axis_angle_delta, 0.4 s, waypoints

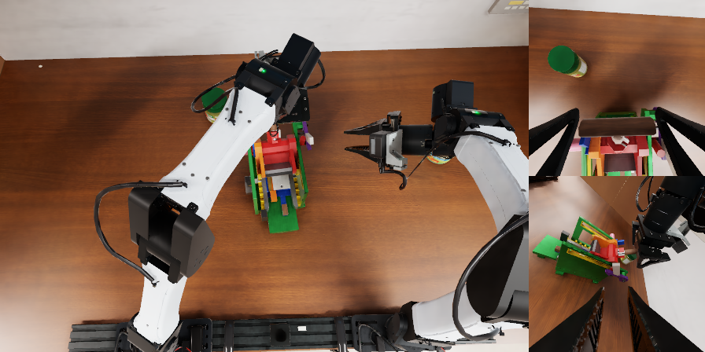R 367 -148 198, 23 89 -39, 78 7 62, 31. L 456 11 177, 45 3 -89, 7 -100 0, 95. Camera 67 31 785, 36 0 -93, -2 -100 -1

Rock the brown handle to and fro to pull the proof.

right position: 0.0 0.0 0.0; gripper: 3.2
left position: -1.5 0.0 3.8; rotation: -0.61 -0.80 0.00 2.4; gripper: 9.6
